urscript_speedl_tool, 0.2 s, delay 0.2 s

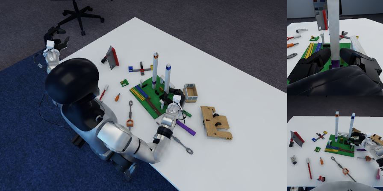R 115 715 535, -60 12 79, 80 3 60, 16, tips -12 73 127, -12 97 125, -49 43 59. L -389 540 763, 74 -1 67, -56 -56 61, 22, tips 7 67 126, 8 96 132, 46 40 57. Camera 794, 0 81 58, 100 0 0

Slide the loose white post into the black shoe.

speedl(in_tool([0.000, -0.001, -0.001, 0.00, 0.00, 0.00]), a=5) # right
rq_move(255) # right
set_thumb([0.000, 0.000, 0.000]) # right
set_index([0.000, 0.000, 0.000]) # right
set_middle([0.000, 0.000, 0.000]) # right
speedl(in_tool([0.000, 0.000, 0.000, 0.00, 0.00, 0.00]), a=5) # left
rq_move(183) # left
set_thumb([0.000, 0.000, 0.000]) # left
set_index([0.000, 0.000, 0.000]) # left
set_middle([0.000, 0.000, 0.000]) # left
